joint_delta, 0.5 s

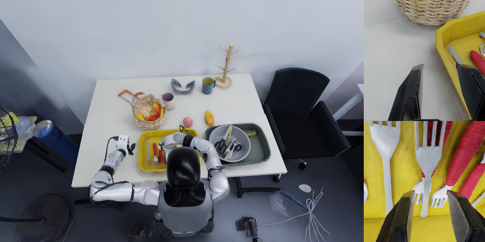R joints -99 -8 88 41 -24 -32 52, 305 92 41, 21 20 -96, -20 97 16, 30. L joints -51 112 -73 -14 -97 -2 -11, 306 272 121, 78 -25 -57, -29 -96 1, 32. Camera -191 19 1071, 55 -2 -83, -4 -100 0

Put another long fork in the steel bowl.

R519534521560473490461495 L500500500500500500500499
